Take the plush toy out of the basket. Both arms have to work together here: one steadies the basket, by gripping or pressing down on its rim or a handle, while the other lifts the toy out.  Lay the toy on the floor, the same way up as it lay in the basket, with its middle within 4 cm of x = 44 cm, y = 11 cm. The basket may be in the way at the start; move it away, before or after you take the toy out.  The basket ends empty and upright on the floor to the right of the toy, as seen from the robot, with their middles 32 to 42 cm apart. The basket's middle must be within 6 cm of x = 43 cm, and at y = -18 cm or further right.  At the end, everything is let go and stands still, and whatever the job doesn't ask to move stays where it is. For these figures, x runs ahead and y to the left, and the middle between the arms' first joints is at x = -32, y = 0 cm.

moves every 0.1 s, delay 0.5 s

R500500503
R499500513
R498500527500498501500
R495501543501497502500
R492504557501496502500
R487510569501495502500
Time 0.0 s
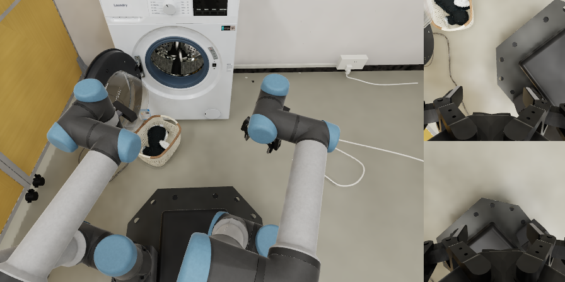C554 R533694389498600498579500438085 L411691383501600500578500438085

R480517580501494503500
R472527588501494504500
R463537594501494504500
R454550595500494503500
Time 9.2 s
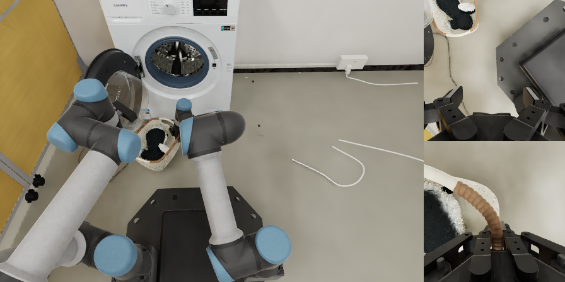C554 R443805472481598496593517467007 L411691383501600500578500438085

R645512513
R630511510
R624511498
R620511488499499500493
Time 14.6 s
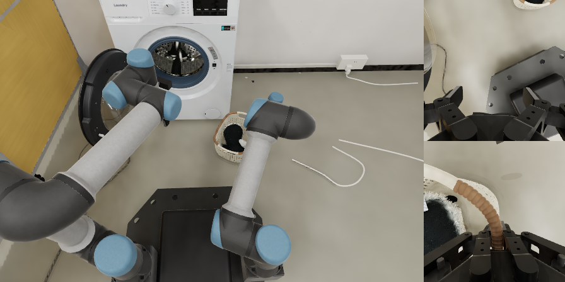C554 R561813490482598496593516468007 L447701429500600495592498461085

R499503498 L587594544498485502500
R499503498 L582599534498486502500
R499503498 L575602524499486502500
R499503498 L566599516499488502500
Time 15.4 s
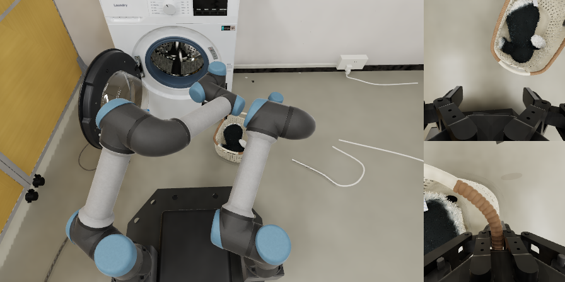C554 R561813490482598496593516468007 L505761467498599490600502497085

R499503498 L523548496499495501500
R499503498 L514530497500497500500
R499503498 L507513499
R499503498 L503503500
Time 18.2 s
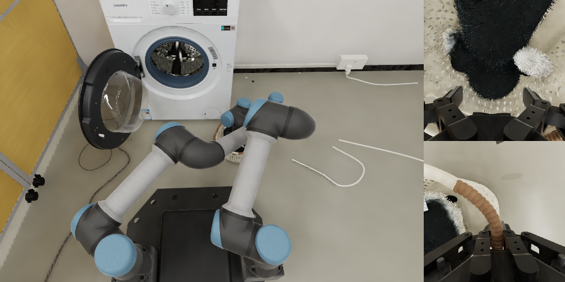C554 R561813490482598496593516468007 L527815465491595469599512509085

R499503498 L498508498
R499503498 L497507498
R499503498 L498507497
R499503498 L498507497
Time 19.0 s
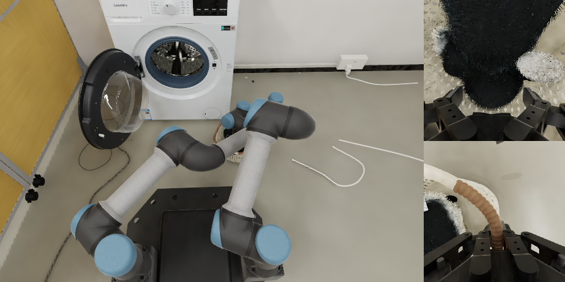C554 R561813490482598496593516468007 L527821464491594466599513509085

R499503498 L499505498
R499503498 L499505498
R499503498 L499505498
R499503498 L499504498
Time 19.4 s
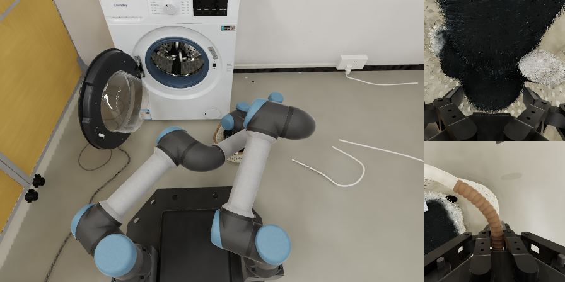C554 R561813490482598496593516468007 L527822463491594466599513509085

R499503498 L498504497
R499503498 L498505497
R499503498 L499504497
R499503498 L499503498
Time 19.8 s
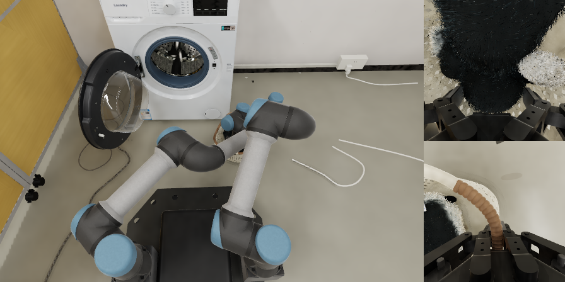C554 R561813490482598496593516468007 L526823463491594466599513509085

R499503498 L499504498
R499503498 L499504498
R499503498 L499505497
R499503498 L499504497
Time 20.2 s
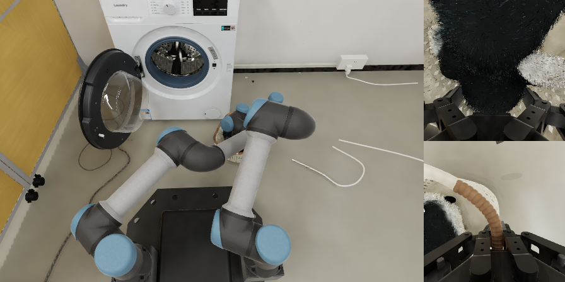C554 R561813490482598496593516468007 L526824463491594466599513509085

R499503498 L499504497
R499503498 L499503498
R499503498 L499503498
R499503498 L499503498
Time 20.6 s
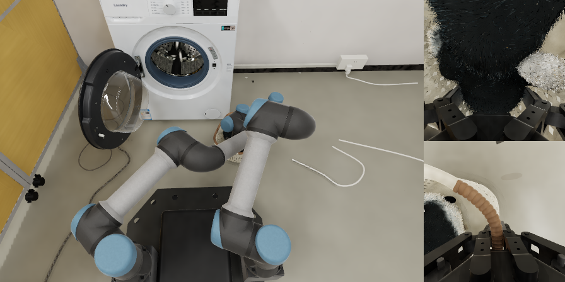C554 R561813490482598496593516468007 L526825463491594466599513509085

R499503498 L498502498
R499503498 L498502498
R499503498 L499502498
R499503498 L499502499
R499503498 L499502499
R499503498 L499502498
R499503498 L499502498
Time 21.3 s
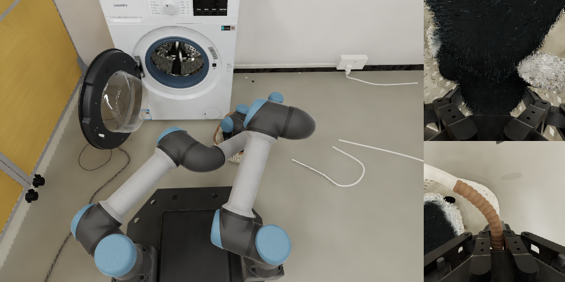C554 R561813490482598496593516468007 L526825462491594466599513509085

R499503498 L499502498499500501460
R499503498 L499501499499500501460
R499503498 L499501499500500501460
R499503498 L498502498500500500460
R499503498 L498503498500500500460
R499503498 L498502498499500500460
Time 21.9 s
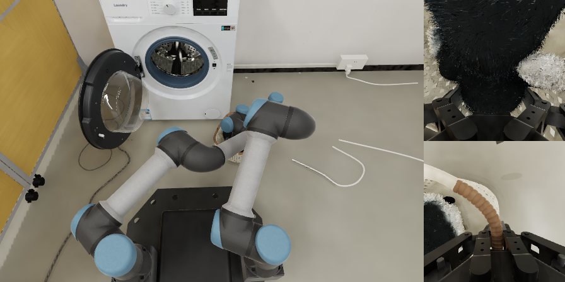C554 R561813490482598496593516468007 L526825462491594466599513509083

R499503498 L498502499
R499503498 L498502499
R499503498 L498503499
R499503498 L498503498
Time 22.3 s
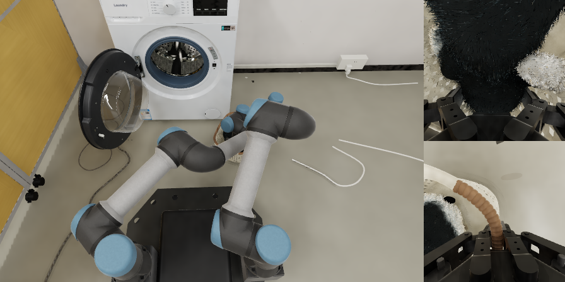C554 R561813490482598496593516468007 L526825462491594466599513509080

R499503498 L498503498
R499503498 L498498500500501500490
R499503498 L498492501
R499503498 L498484504501502498490
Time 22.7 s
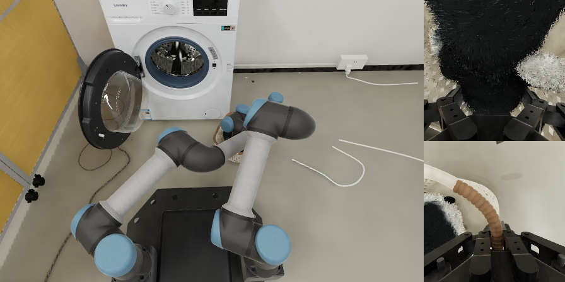C554 R561813490482598496593516468007 L526825462491594466599513509080

R499503498 L498477506501503497490
R499503498 L498465508502504495490
R499503498 L499457509503504495490
R499504498 L499447506504502493490
R499503498 L499441503504501492490
R499503498 L498436499502500494490
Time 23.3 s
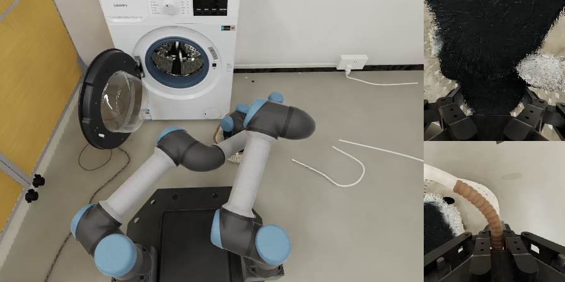C554 R561813490482598496593516468007 L526822463492594467599511507080

R499503498 L498435498
R499503498 L496437499
R499503498 L494438499
R499503498 L482445502502500500490
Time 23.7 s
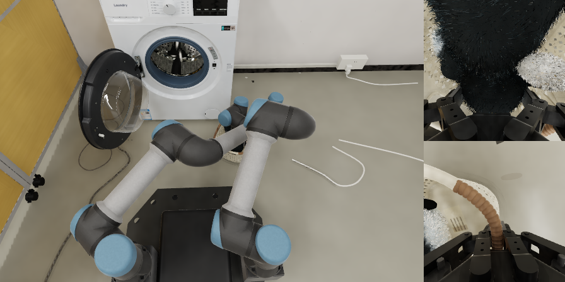C554 R561813490482598496593516468007 L526806464498595470600503504080

R499503498 L472451504503499500490
R499503498 L459459507503499500490
R499503498 L454461508503498500490
R499503498 L450463509503499500490
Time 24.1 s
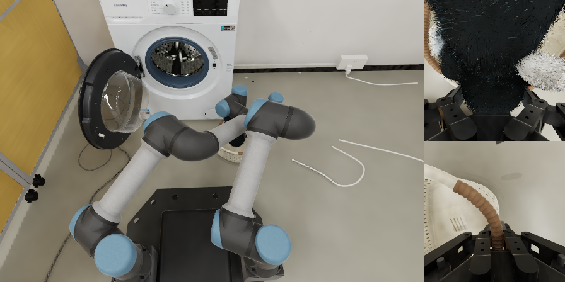C554 R561813490482598496593516468007 L525785464500596471600501504080

R499503498 L450462510504498500490
R499503498 L468474507
R499503498 L485486504
R499503498 L499496501
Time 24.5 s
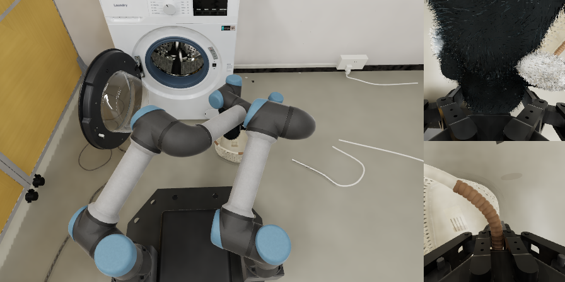C554 R561813490482598496593516468007 L513771465500596473600501505080

R499503498 L499496501
R499503498 L499496501
R499503498 L499496501
R499503498 L499497500
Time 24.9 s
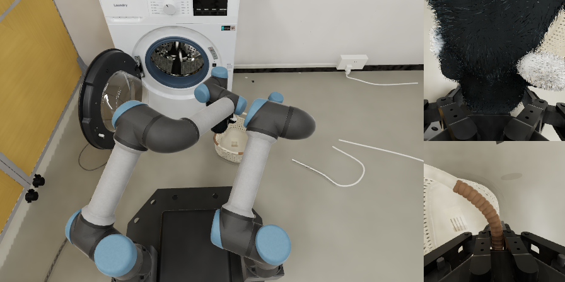C554 R561813490482598496593516468007 L500762466500597476600501507080

R499503498
R499503498
R499503498
R499503498
R499503498 L484517508
R499503498 L442561524
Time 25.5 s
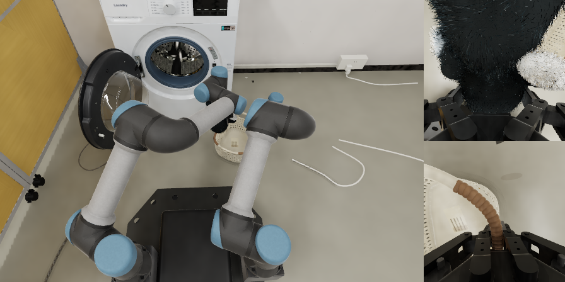C554 R561813490482598496593516468007 L500761466500597477600501507080

R499503498 L388614536499499500490
R499503498 L409593525
R499503498 L395601512
R499503498 L393598499499499500490
R499503498 L405586497
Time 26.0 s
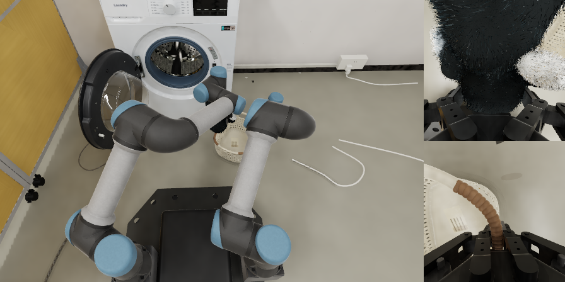C554 R561813490482598496593516468007 L494767469501597477600501507080

R499503498 L445550493
R499503498 L481520495
R499503498 L485517495
R499503498 L499505497
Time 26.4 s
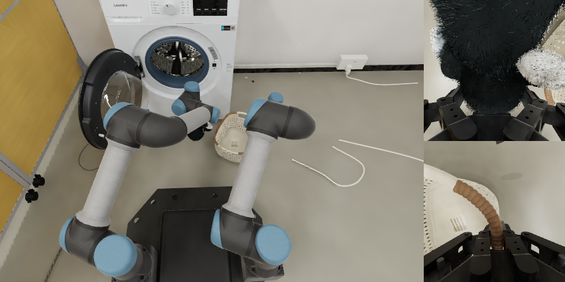C554 R561813490482598496593516468007 L453805475501597477600501508080

R499503498 L500505497
R499503498 L500504498
R499503498 L500504498
R499503498 L500503498
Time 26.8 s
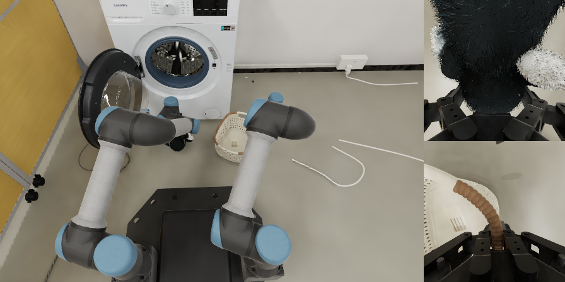C554 R561813490482598496593516468007 L440817474502597476600501509080

R499503498 L500502499
R499503498
R499503498
R499503498 L500504500
R499503498 L500507500
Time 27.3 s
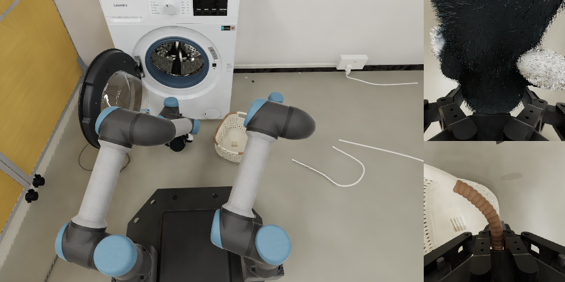C554 R561813490482598496593516468007 L440817473501597476600501509080

R499503498 L501509500
R499503498 L501508501
R499503498 L501506501
R499503498 L500506501
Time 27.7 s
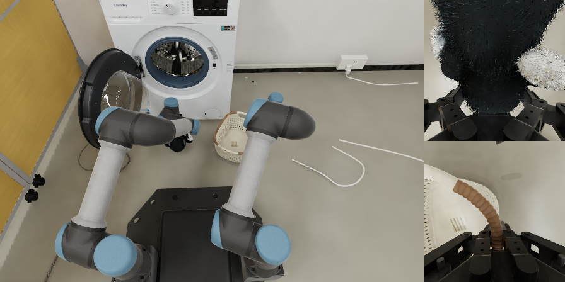C554 R561813490482598496593516468007 L439818473501597476600501509080

R499503498 L500504501
R499503498 L500504501
R499503498 L500503502
R499503498 L500504501
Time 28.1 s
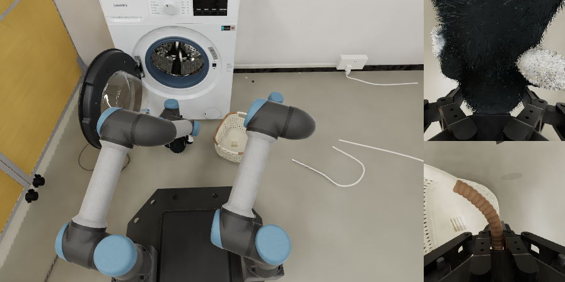C554 R561813490482598496593516468007 L440821473501597475600501509080

R499503498 L500504501
R499503498 L500503501
R499503498 L500503501
R499503498 L500503501
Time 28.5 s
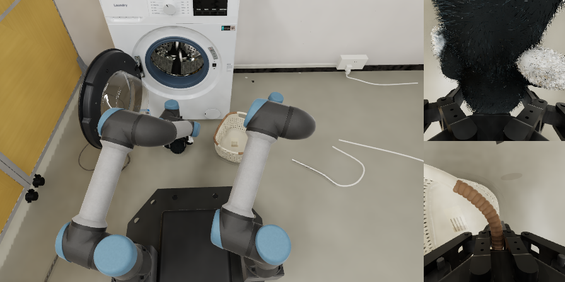C554 R561813490482598496593516468007 L440823473501597475600501509080

R499503498 L500503501
R499503498 L500503502
R499503498 L500502502
R499503498 L500502502
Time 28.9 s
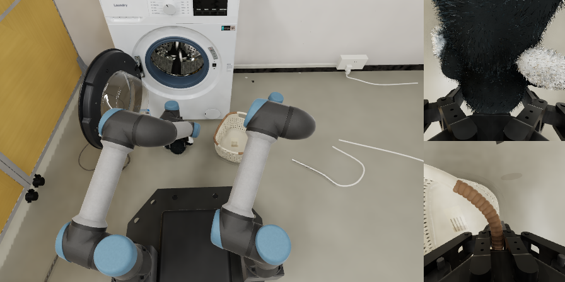C554 R561813490482598496593516468007 L440824473501597475600501509080

R499503498 L500502501
R499503498 L500503501
R499503498 L500503501
R499503498 L500503501
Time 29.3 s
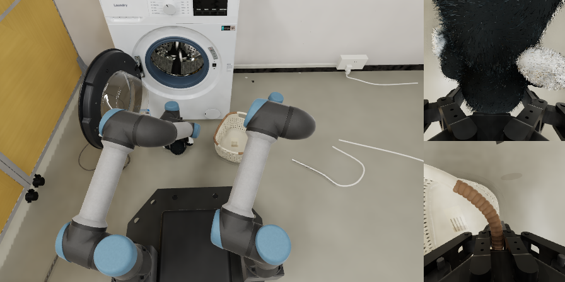C554 R561813490482598496593516468007 L440825473501597475600501509080

R499503498 L500503501
R499503498 L500502500
R499503498
R499503498
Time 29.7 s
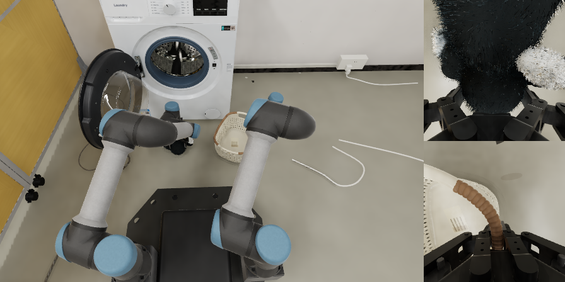C554 R561813490482598496593516468007 L440826473501597476600501509080

R499503498
R499503498
R499503498
R499503498
R499503498
R499503498499500501531 L500501500500500500514
R499503498499500501531 L500501500500500500506
R499504498499500501531 L500501500500500500506
R499502499500500500520
R500501500500500500507
hold
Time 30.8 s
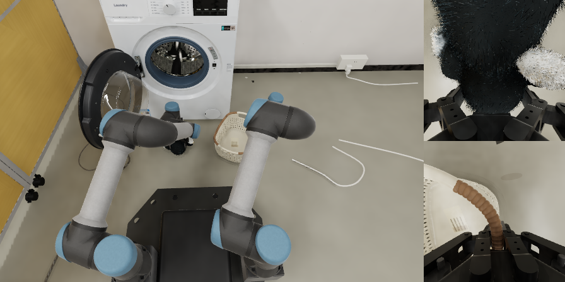C554 R561813490482598496593516468013 L440826473501597476600501509081

R500498501
hold
hold
R500498502
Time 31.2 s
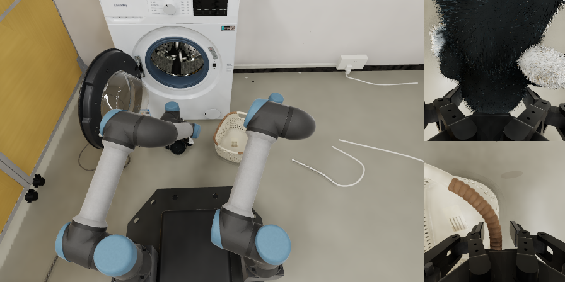C554 R561814489481598495593516468039 L440826473501597476600501509085

R500498502
R500498501
R501494501 L500494500
R502489501 L500488500
R504478502 L500475500
R506470502 L500465500
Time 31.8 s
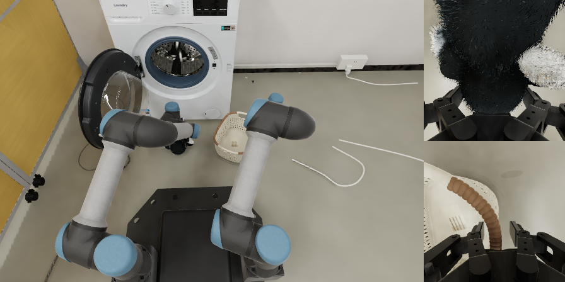C554 R561814489481598495593516468038 L440826473501597476600501509085

R508462502 L501455499
R509460501 L502452497
R509459501 L505450494
R509459501 L508450491
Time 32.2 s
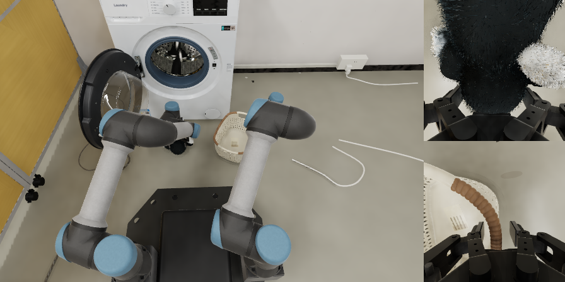C554 R561811489481598495593516468038 L440824473501597475600501509085

R509460501 L510451487
R509459502 L511451485
R507473502 L507467490
R504486501 L504483496
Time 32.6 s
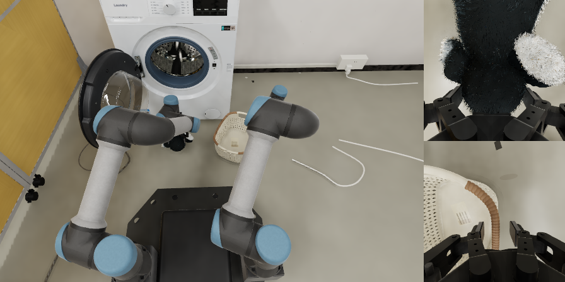C554 R564798490481598495593516468038 L440809471501597475600501509085

R502497500 L501495501
R502498500 L500496501
R502498500 L500496501
R502499500 L500496500
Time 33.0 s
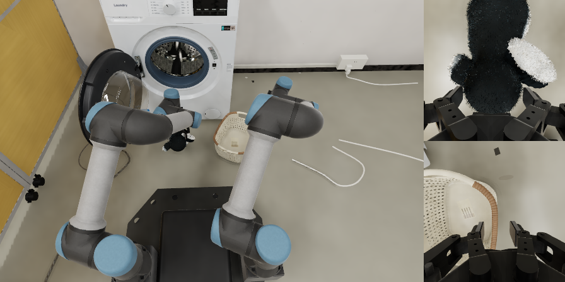C554 R566785491481598495593516468038 L444794467501597475600501509085

L500497500
L500498500
hold
hold
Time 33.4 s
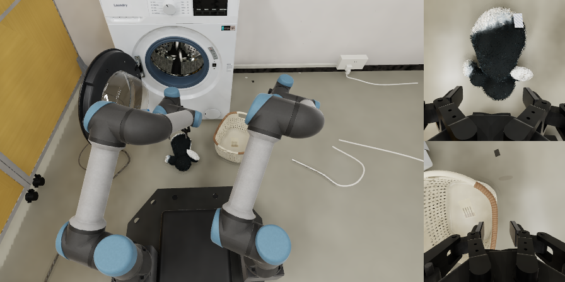C554 R566784491481598495593516468038 L444793467501597475600501509085

L507507490501498503500
L520523464504494510500
L529535441507490516500
L525530443508491515500
L512515470505495508500
L503503492502499502500
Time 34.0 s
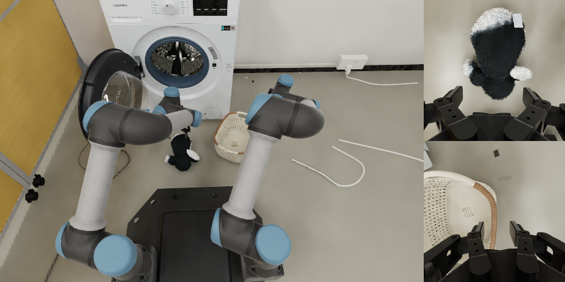C554 R567784491481598495593516468038 L444793466501597476600501509085

hold
hold
hold
hold
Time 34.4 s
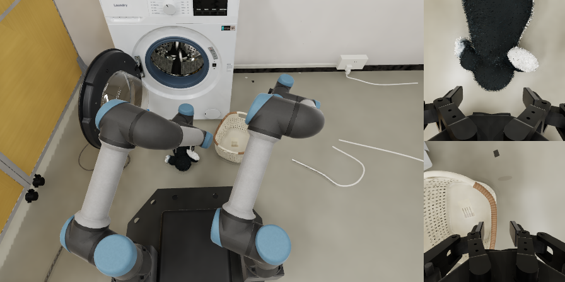C554 R567784491481598495593516468038 L453803449487597482597517520085

L499506499
L498512498
L497515497
L496516496
L495517495
L495517495
L496518496
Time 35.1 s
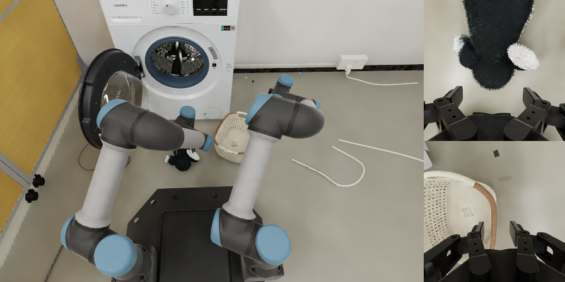C554 R567784491481598495593516468038 L453805449487598483597516520085

L496518496
L495518495499501500500
L495516496
L496516496
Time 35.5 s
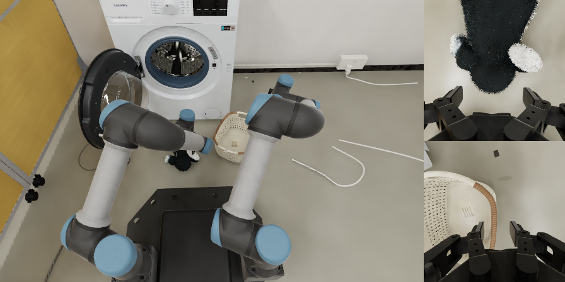C554 R567784491481598495593516468038 L452810448487598483597516520085

L497516496
L497514496
L497513496
L497512496
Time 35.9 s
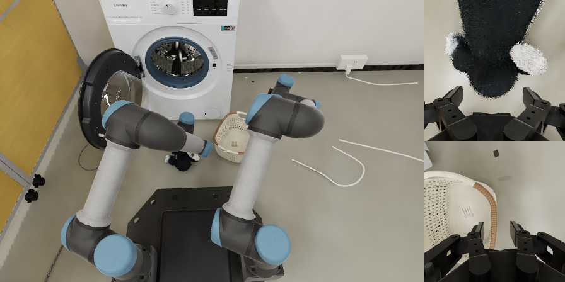C554 R567784491481598495593516468038 L451814447488598483597516519085

L497512497
L497511497
L497511497
L498509497
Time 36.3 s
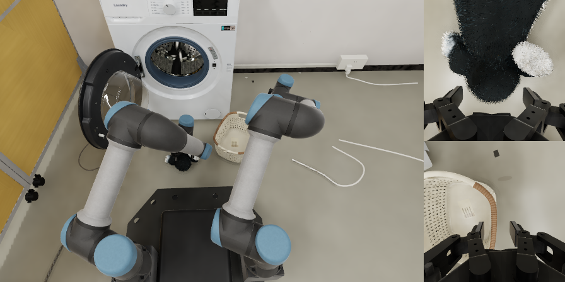C554 R567784491481598495593516468038 L451817446488598483597516519085

L498508497
L498508497
L497508497
L498508497
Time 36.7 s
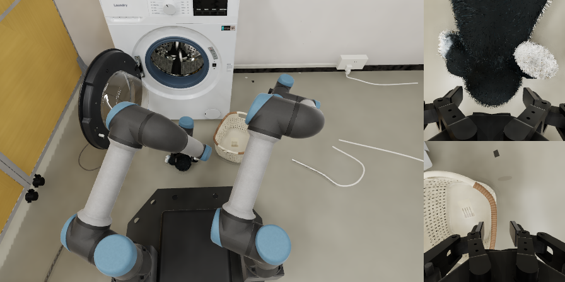C554 R567784491481598495593516468038 L450820446487598483597516519085

L498507497
L498508497
L498507497
L498507497
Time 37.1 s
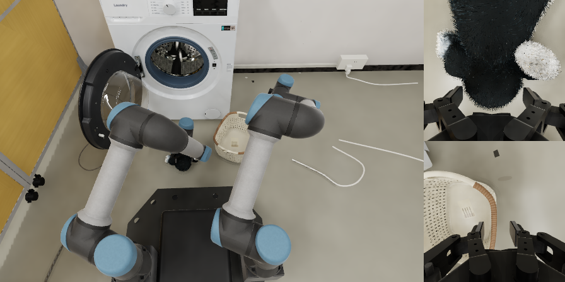C554 R567784491481598495593516468038 L450822446488598483597516519085

L498507498
L498507498
L498507498
L498506498
